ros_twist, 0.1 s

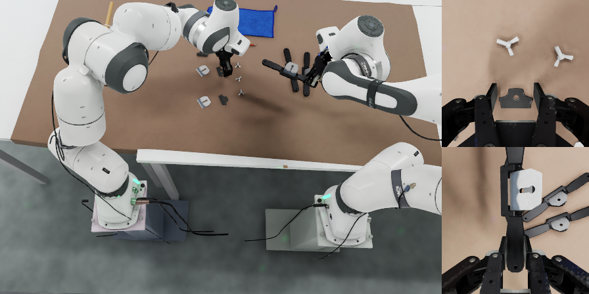R 369 -244 150, 17 20 -96, 92 -38 9, 24. L 487 56 10, 0 0 -100, -95 -32 0, 53. Camera -299 25 1114, 37 2 -93, 7 -100 1

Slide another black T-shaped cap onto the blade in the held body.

right_twist: {linear: {x: 0.000, y: 0.000, z: 0.000}, angular: {x: 0.00, y: 0.00, z: 0.00}}
right_gripper: {position: 0.000}
left_twist: {linear: {x: 0.000, y: 0.000, z: 0.000}, angular: {x: 0.00, y: 0.00, z: 0.00}}
left_gripper: {position: 0.053}
